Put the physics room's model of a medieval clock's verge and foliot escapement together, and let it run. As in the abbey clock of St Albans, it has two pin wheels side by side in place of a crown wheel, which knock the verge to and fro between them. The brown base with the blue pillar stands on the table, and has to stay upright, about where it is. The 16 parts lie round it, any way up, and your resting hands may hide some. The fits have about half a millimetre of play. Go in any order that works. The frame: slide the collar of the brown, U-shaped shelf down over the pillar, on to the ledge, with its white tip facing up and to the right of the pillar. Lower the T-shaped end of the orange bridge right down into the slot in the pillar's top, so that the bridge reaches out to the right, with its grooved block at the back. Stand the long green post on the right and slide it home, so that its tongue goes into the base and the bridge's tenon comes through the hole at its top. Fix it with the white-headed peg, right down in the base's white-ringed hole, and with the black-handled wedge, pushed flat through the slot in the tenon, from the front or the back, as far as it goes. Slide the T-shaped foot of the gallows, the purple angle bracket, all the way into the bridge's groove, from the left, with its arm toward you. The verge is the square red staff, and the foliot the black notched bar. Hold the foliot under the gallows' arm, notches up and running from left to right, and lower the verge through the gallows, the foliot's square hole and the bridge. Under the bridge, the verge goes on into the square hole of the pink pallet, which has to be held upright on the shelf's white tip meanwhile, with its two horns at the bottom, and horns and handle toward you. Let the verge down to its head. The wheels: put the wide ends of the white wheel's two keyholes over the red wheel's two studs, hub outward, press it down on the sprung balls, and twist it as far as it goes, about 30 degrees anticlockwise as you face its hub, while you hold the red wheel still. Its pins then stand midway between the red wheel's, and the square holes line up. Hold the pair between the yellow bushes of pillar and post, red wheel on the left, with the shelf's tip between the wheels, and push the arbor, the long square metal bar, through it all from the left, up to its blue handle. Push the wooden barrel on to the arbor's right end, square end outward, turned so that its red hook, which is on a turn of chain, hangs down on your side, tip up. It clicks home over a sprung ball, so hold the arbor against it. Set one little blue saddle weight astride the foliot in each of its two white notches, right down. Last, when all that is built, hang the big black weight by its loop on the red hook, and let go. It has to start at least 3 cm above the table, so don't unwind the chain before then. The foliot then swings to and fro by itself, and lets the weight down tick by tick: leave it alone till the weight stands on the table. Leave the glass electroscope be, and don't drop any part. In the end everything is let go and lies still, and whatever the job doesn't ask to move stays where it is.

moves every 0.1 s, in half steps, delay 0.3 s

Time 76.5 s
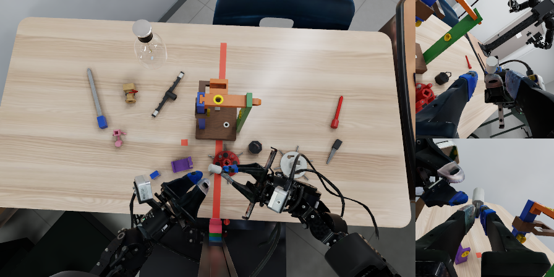C578 R506640263408474528535469588005e571620210 L499638261572495569539420454034e437613186

hold
L508502508502502498500
L515502513506506498500
L513500513506504498500
L513498513e489510527
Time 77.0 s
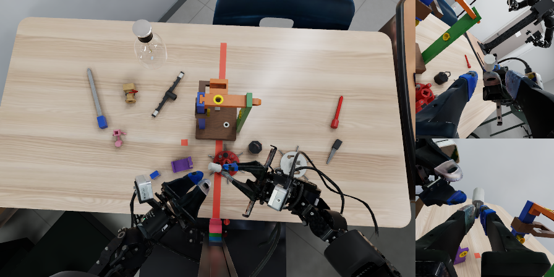C578 R505640264407474527535469588005e570620211 L500639261573495568539421453034e436614187

L515498511e485508529
L513498509502504502500
L511498509
L511500509
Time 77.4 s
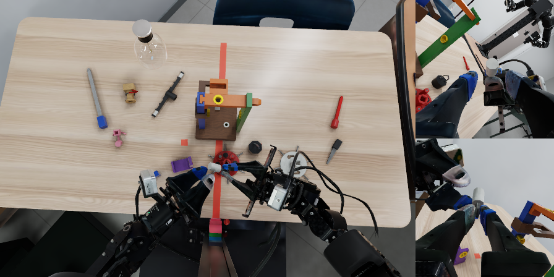C578 R505640264407473527535469588005e570620211 L502639263573492567537421451034e436616190

L513500509
L508498508500500500466e495504514
L504498504500500498466e493502512
L502498500502502500480
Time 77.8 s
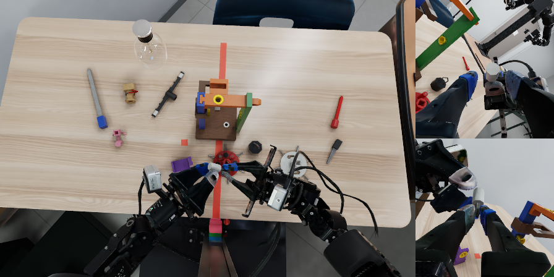C578 R505640264407473527535469588005e570620211 L504639265574493566537422450034e435617193

L500500500502500500486
L500500500500500500487
L500500500500500500487
hold
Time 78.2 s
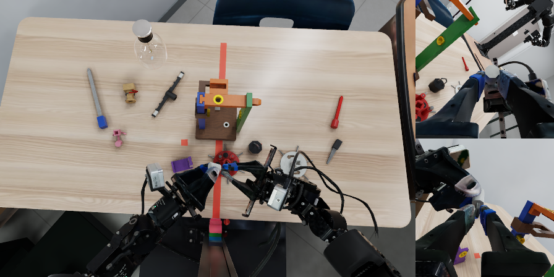C578 R505640264407474527535468588005e570620211 L505638266574492567537421450014e435618195

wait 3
R500500500500500500514
hold
hold
R500500500500500500494
Le491498511
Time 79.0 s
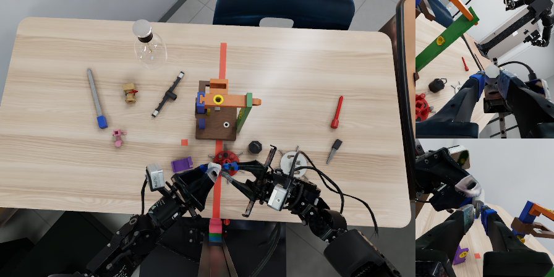C578 R505640264407473527535468588012e570620211 L505638266574492567537422450014e435618195

R500500500500500500504 Le491498511
R500500500500500500505
hold
hold
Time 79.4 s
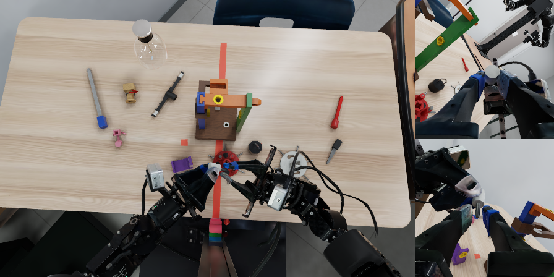C578 R505640264407473527535469588012e570620211 L505638266574492566536422450014e434618195

hold
hold
R510504497
R518506495
R540516490
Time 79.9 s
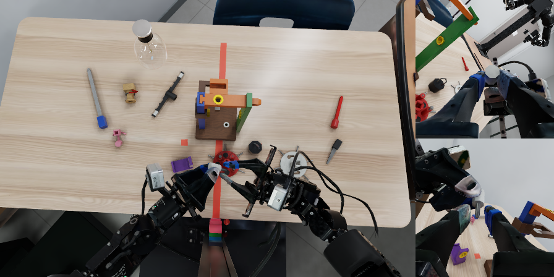C578 R505640264407473527535469588016e571620211 L505638266574492566537422450014e434618196

R557520485
R570516496494510494510 L503514516501496512490
R577508508488518497510 L508528530501492524490e507512518
R588492531478534497526 L516540547502490540490e519522525
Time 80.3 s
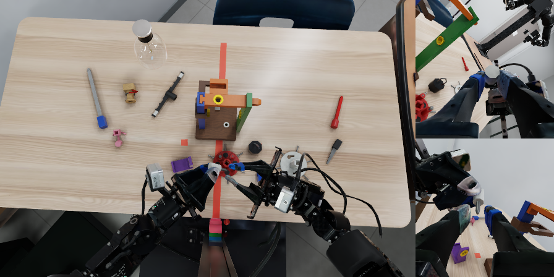C578 R511641262408471526535469588016e572619210 L505638266574492566537422450014e434618197

R595482547470544498521 L523548559502490548490
R597474549468546498531 L521542565504488544490
R597476547468546498521 L521538561504488540490
R590476543470542498529 L518528547504490532490
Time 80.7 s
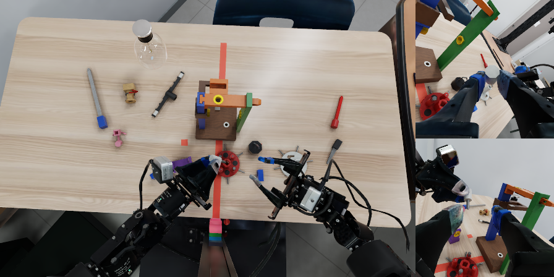C578 R525641267414476545550479584039e577615206 L506646272570509571557432453014e436620199

R586476540470540496520 L518520537503494524490
R570480532476532497520 L516522535501494524490
R551482525484524497512 L516526537501494526490
R527492513490514497506 L521536549504490536490
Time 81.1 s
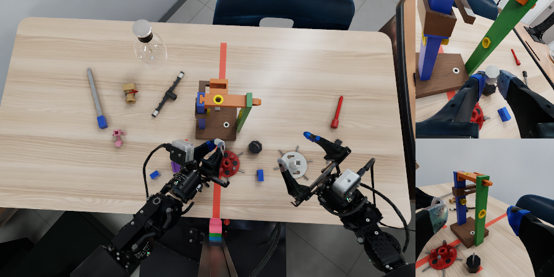C578 R544636278434491574575497566077e584606199 L508655283559526576577452457014e443625205

R508494502 L523546563504488546490
L527544565502488546490
R504498502 L527536563504490542490
R504498502 L524530545503494528490
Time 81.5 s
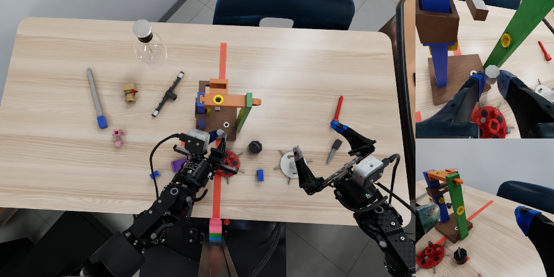C578 R553634282445500584584503555092e587600197 L509663291545539580589474462014e449628212

R504498502 L522526531501496516490
L513528513500498508490
L510528505
L506518500
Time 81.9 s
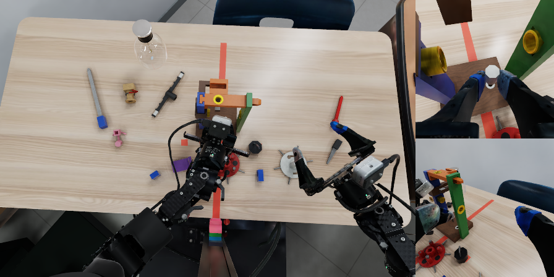C578 R553634282445500584584502555092e587600197 L512672301527548583595500469014e460630222

L506506500
L506498502
L504498500
hold
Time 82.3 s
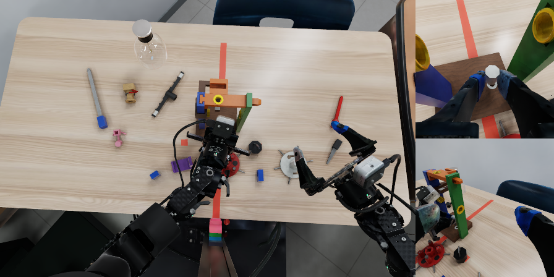C578 R553634282446500584584502554092e587600197 L513676302526548584595502469014e463630224

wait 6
L502506500
L504510498498500498490
L502514498
L500512500
L500512500
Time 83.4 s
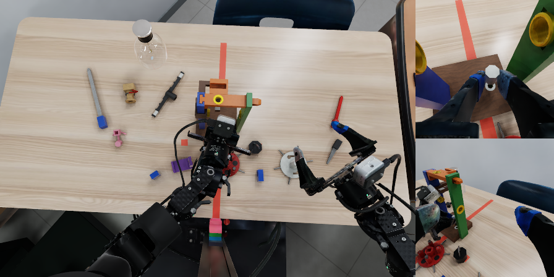C578 R553634282446500584584502554092e587600197 L514676302527548583595501469014e464630224

L500510500498500502490
L498512500
L498512500
L500516500
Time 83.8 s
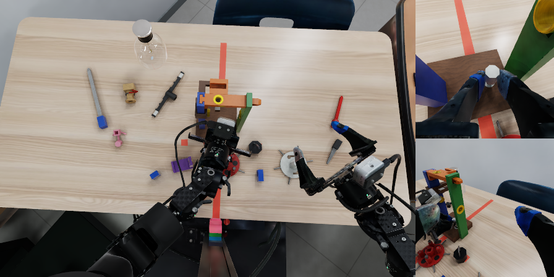C578 R553634282446500584584502554092e587600197 L514679302527549583595500469014e465630224

L500518500
L500518500500500500490e501496516
L500516500e499496516
L500514500
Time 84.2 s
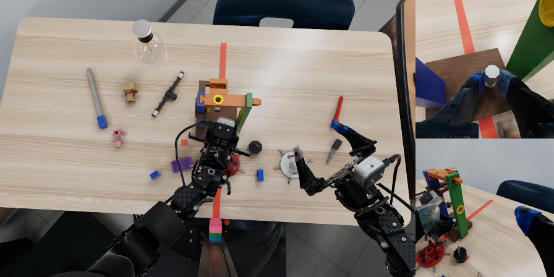C578 R553634282446500584584502554092e587600197 L514681302527548583595501469014e466630226

L500508500
L498506498
L500502500
hold
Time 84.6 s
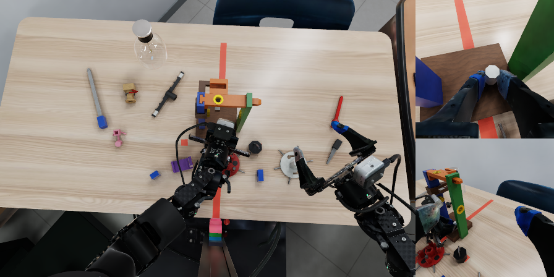C578 R553634282446500584584502554092e587600197 L514683302527548583595500469014e467629227

L500502500500500500514
L500500500
L500500500500500500506
hold
L500498502500500500505
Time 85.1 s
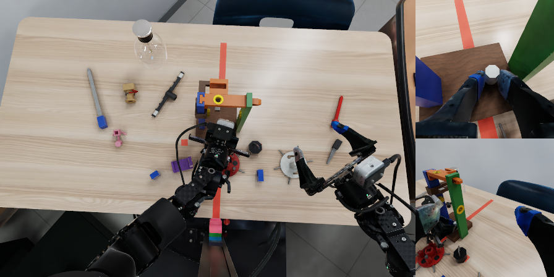C578 R553634282446500584584502554092e587600197 L514683302527548583595500469021e467629227

L500498502500500500507
hold
hold
hold
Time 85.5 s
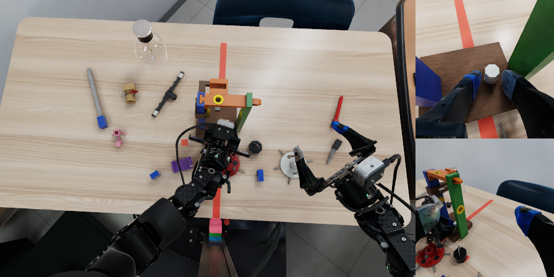C578 R553634282446500584584502554092e587600197 L514683302527548583595500469027e467629227

hold
L498496492
L493494486
R478514497490502497496 L486486467
R454528492482504495500 L479484449
R421540484470506492488 L463488442510506499509e441502453
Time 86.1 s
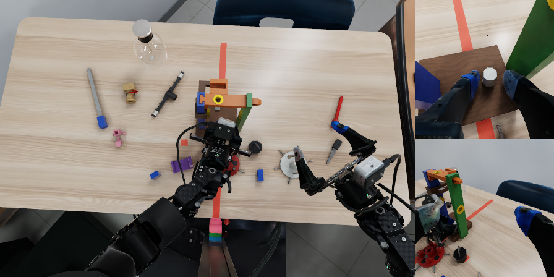C578 R553634282446500584584502554092e587600196 L515682302528548584595500469029e466629227

R401554479459508490490 L443498443522508497509
R383556476455508490483 L411524445538512494516
R375558478455510490488 L395538445548518492512
R369552485457510490482 L369532451546516496519
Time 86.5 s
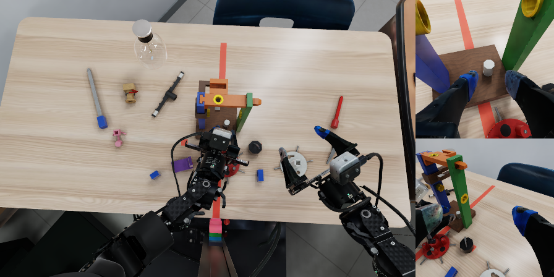C578 R544641281451519585587504549083e585601195 L511677295530541586594500467035e459630221

R367550487457510490488 L351532454536514498514
R367550489457510490482 L361478475528516499516
R365552491457512490488 L390434500516516499510
R375552490459510490485e364562549 L408398509508516498512
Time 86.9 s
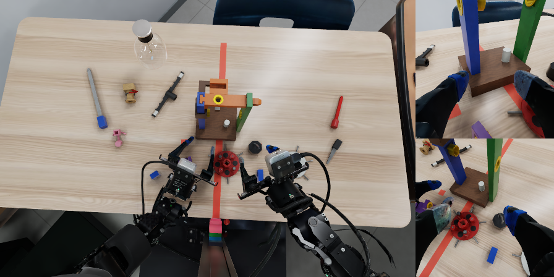C578 R520658275465558573592508538058e572615198 L489678284546501589589505454061e448628216

R381546490461508490490e364540543 L414396504496514502508
R409536493470508494490 L424390504494516502510
R428526496478504495494 L426388506494518502507
R464512502490500497500 L432398508496516502509
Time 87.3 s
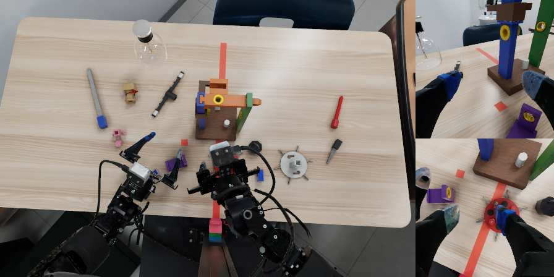C578 R500668272476578557596509528041e554627205 L474663286554494584584506447076e434621215

R482502503 L440406507496514502506e444412497
R494498504e486500493 L454430504496510504506e462428498
R496498502e486500491 L464448502496508504500
R496500500 L482478497496506502500
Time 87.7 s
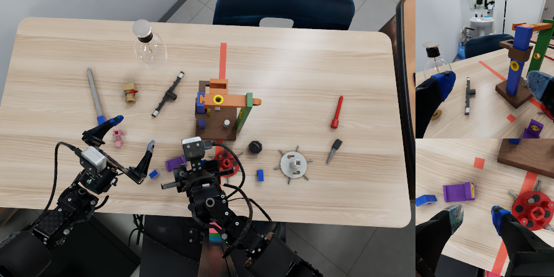C578 R489673271480586546597510523034e540629210 L459640289563495578578501437089e416603213

L492494496
hold
L500502496
hold
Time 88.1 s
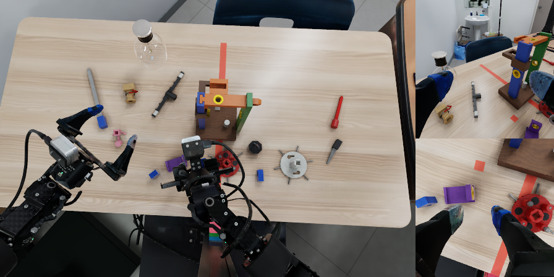C578 R489673272480586547597510524034e539629210 L455633289565498576576502435092e412595214

hold
hold
hold
hold
